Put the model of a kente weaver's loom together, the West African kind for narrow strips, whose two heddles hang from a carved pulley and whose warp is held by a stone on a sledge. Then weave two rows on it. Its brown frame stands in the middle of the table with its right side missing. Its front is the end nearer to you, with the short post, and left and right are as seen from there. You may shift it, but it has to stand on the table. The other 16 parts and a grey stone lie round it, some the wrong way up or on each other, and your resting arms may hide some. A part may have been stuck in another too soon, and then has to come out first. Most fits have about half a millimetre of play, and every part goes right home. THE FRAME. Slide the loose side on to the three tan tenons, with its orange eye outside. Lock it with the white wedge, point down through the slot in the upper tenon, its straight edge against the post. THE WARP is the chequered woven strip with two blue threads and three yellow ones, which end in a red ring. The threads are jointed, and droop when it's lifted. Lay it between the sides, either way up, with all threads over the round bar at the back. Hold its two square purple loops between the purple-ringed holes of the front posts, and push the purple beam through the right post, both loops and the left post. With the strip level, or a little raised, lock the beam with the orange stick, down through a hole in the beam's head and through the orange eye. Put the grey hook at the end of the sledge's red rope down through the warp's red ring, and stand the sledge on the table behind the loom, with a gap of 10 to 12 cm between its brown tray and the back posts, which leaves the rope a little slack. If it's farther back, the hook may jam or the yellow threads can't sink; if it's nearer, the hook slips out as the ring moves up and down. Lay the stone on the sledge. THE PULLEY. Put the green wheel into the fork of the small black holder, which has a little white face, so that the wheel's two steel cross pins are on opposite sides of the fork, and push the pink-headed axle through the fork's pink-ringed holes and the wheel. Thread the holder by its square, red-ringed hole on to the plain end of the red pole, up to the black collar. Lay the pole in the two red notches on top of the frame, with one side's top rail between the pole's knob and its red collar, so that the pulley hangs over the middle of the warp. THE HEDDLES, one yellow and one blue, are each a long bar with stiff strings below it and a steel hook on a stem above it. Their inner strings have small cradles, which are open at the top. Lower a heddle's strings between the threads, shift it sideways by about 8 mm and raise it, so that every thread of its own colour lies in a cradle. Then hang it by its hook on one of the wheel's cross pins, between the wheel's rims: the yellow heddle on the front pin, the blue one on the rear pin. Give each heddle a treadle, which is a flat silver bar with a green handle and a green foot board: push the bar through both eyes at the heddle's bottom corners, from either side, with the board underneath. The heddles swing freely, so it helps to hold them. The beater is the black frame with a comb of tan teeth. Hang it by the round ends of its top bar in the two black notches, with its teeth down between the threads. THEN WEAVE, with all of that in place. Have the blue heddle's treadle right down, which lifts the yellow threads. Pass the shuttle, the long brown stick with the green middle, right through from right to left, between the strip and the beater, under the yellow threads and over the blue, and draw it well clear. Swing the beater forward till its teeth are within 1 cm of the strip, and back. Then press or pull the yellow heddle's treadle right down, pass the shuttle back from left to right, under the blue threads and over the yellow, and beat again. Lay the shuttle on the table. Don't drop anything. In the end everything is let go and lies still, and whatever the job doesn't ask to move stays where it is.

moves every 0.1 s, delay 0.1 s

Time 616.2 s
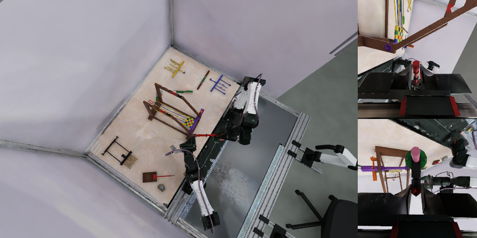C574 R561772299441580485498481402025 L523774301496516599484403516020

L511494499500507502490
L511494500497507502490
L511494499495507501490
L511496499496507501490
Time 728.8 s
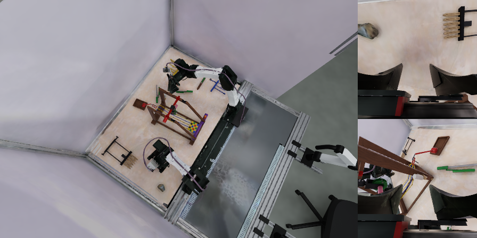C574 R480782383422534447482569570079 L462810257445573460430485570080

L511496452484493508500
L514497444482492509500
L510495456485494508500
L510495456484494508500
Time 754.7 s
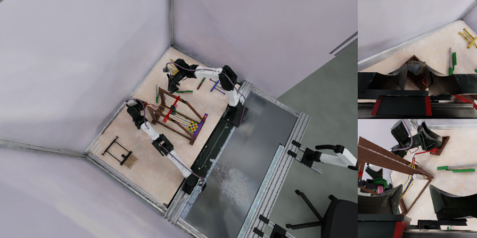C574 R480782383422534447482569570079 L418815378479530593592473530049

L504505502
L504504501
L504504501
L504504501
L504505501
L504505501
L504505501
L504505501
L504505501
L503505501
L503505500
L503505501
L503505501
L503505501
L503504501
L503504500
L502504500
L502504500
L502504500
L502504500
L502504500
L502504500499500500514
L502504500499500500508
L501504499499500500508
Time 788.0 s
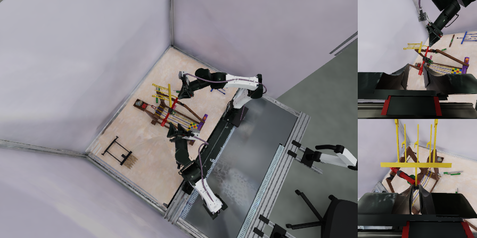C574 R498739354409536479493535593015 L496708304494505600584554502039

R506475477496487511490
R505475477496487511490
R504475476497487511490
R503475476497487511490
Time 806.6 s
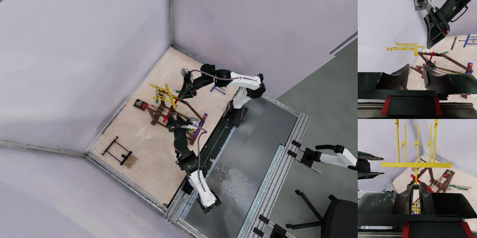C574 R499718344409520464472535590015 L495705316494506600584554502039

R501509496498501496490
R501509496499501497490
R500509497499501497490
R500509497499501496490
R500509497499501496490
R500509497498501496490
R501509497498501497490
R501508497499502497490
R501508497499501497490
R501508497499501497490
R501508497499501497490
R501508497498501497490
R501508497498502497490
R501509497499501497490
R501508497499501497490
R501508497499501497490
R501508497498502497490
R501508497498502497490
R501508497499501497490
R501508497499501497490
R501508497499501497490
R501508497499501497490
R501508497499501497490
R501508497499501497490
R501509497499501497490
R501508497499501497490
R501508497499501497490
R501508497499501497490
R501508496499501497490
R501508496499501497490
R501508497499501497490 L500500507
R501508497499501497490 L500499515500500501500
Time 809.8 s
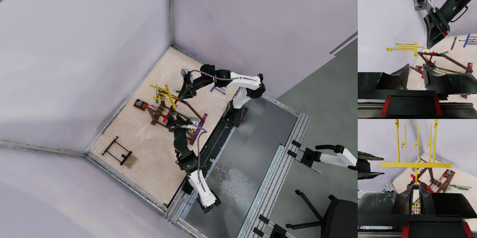C574 R498719344409520464472535590015 L494705316494506600584554502039

R501508498499501497490 L500498520500500502500
R501508498499501497490 L500495520501500503500
R501508498499501497490 L500488514503499504500
R501508498499501497490 L501481505505499505500
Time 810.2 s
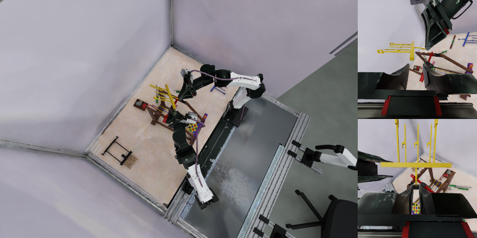C574 R498719344409520464472535590015 L494710323495511599585552499039

R501508497499501497490 L502478503506499505500
R501508498499501497490 L502478503506500505500
R502506498 L502480505505500505500
R502504499 L501482507504500505500
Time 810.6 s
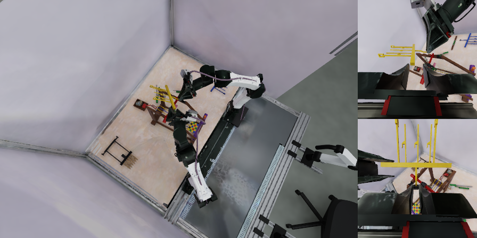C574 R498720344409521464473536590015 L494709325494509599585553500039

R502504499 L501483507504500505500
R502504499 L501483504504500505500
R502504499 L501483501504500505500
R502504499 L502482498504500505500
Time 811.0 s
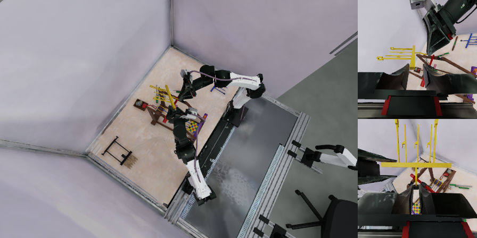C574 R498720344409521465473536590015 L494709328494509599584554500039

R502504499 L503481497504500505500
R502503499 L503482497504500504500
R502501499 L502483497504500504500
R502500499 L502484497504500504500
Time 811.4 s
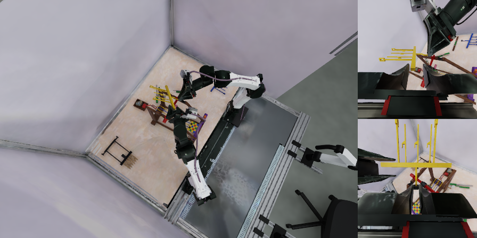C574 R498721344409522465474536589015 L494709328493509599584554501039

R502500499 L502483497504500504500
L502484497503501504500
L502485497503501504500
L503485497503501504500
L502485497503500504500
L502485497503500504500
L502485497503500504500
L502485497503501504500
L503485497503501504500
L503485497503501504500
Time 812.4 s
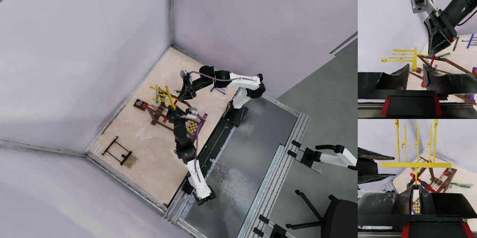C574 R499721343409522465474537589015 L494708328493508599584554501039

R501498500 L502485497503500504500
R501498500 L502485497503500504500
R501498500 L502485497503500503500
L503485497503501503500
L503485497503501504500
L503485497503501504500
L502485497503500504500
L502486497503500503500
L502485497503500503500
L503485497503501504500
L503485497503501504500
L503486497503501503500
L502485497503501503500
L502485497503500504500
L502486497503500504500
L502486497503500503500
L503486497503501503500
L503486497503501504500
L503485497503501504500
L502486497503500504500
L502485497503500503500
L502485497503500503500
L503485497503501503500
L503485497503501504500
L503485497503501504500
L502485497503501503500
L502485497503500503500
L502486497503500503500
L502486497503500504500
L502486497503501504500
L503486497503501503500
L503486497503501503500
L502486497503500503500
L502486497503500503500
L502485497503500504500
L502486497503501504500
L503486497503501504500
L503486497503501503500
L502486497503500503500
L502486497503500503500
L502486497503500504500
L502486497503501504500
L503485497503501503500
L503486497503501503500
L502486497503500503500
L502486497503500504500
L502486497503500504500
L503485497503501503500
L503486497503501503500
L503486497503501503500
L502486497503501504500
L502486497503500504500
L502485497503500503500
L502486497503500503500
L503486497503501503500
L503486497503501504500
L503486497503501504500
L502486497503501503500
L502486497503500503500
L502486497503500503500
L502486497503500504500
L503486497503501504500
L503486497503501503500
L503486497503501503500
L503483494503501503500
L504481492503500504500
L504481492503500504500
L503484492502500503500
L504487493502501503500
L504488493501501503500
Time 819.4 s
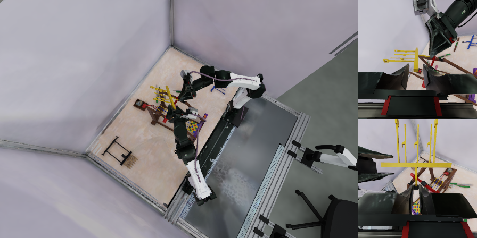C574 R499721343409522465474537589015 L494706327493507600584555502039

L504488494501501503500
L503488493501500503500
L503488494501500503500
L503489494501500503500
L503489494501501503500
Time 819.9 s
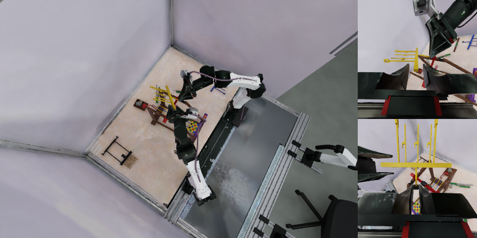C574 R499721343409522465474537589015 L494706327493507600583555502038

L503490494501501503500
L503490494501501503500
L503489494501501503500
L503490494501501503500
L503490494501501503500
L504489494501501503500
L504490494501501503500
L504490494501501503500
L503490494501501503500
L503490494501501503500
L503490494501500503500
L504490494501501503500
L503490494501501503500
L503489494501501503500
L503490494501500503500
L504490494501501503500
L503490494501501503462
L503490494501501503462
L503490494501500503477
L503490494501501503489
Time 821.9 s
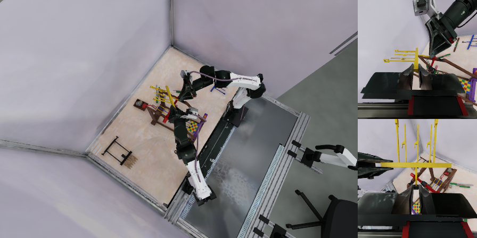C574 R499721343409522465474537589015 L494706327493507600584555502012

L503490494501500503489
L503490494501500503489
L503490494501500503490
L503490494501501503490
L503490494501501503490
L503490494501501503490
L502490495501500503490
L502490495501500503490
L502490495501500503490
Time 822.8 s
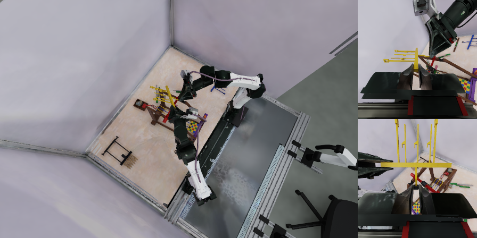C574 R499721343409522465474536589015 L494706327493507600584555502012

L502490495502501503490
L503491495502501503490
L502491495502501503490
L503491495502500503490
L502491495502500503490
L502491495502500503490
L502491495502501503490
L503491495502501503490
L502491495502500503490
L503491495502500503490
L502491495502500503490
L502491495502501503490
L503491495502501503490
L502491495502501503490
L502491495502500503490
L502491495502500503490
L503491495502500503490
L502490495502500503490
R500501500500500500535 L502491495502501503490
R500501500500500500535 L503491495502501503490
R500501500500500500532 L503491495502501503490
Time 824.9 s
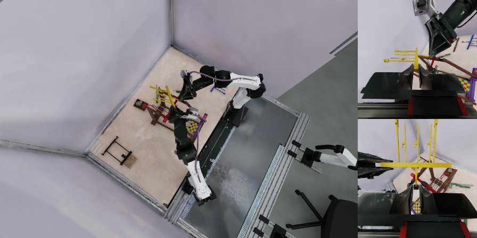C574 R499721343409522465474536589032 L494706327493507600584555502012

L502491495502500503490
L502491495502500503490
L502491495
L502491495
L502491495
L502491495
R509497504 L503491495
R517494507 L502491495
R518493506 L502491495
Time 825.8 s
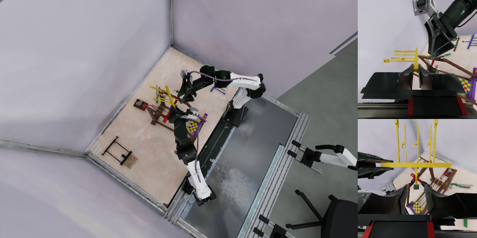C574 R499720343409522465474536589049 L494706327493507600583555502012

R521494506 L503491495
R519499504499498497500 L502491495
R516503503499498495500 L502491495
R515504503500498495500 L503491495
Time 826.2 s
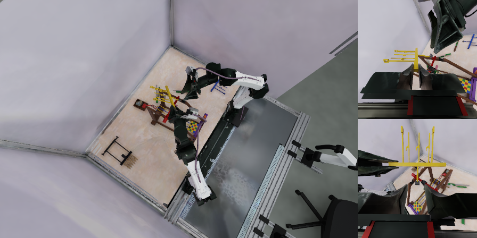C574 R504715346408518466474536590049 L494706327493507600583556502012

R514503501500498496500 L502491495
R514500500500497497500 L502491495
R514497501500498498500 L503491495
R514497501500498498500 L503491495
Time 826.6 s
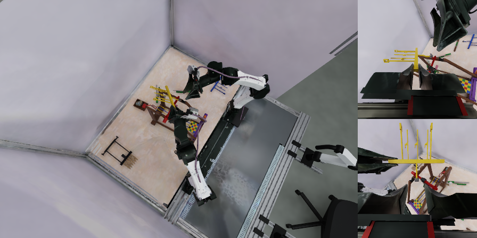C574 R507716347408520466475537590049 L494706327493507600583556502012

R512497501 L502491495
R509498500 L503491495
R507498499 L503491495
R506498498 L503491495
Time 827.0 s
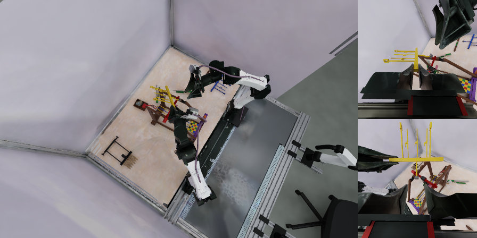C574 R509716348408521466476537590049 L494706327493507600583556502012

R505497498 L503491495
R505497498 L503491495
R505497498 L503492496
R505497498 L502492497
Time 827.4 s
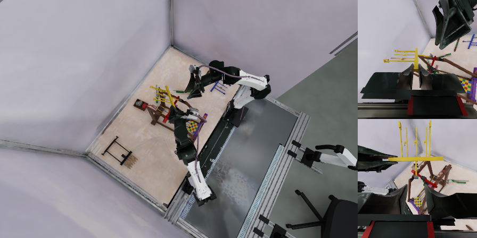C574 R509716348408521466476537590049 L494705327493506600583556502012

R505497498 L501494498
R505497498 L500496499
R504497499 L500498500
R503499499
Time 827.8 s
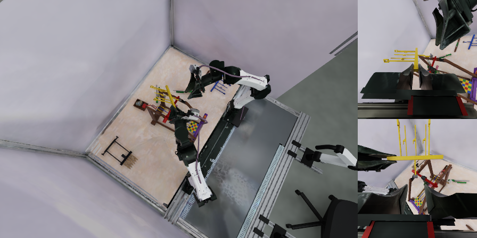C574 R509715347409522466475538589049 L495704326493505600582557502012

hold
hold
hold
hold
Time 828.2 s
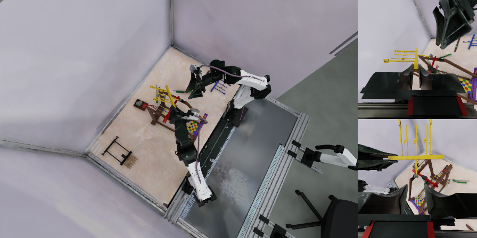C574 R510715347409522465474538589049 L495704326493505600582557502012

hold
hold
hold
hold
hold
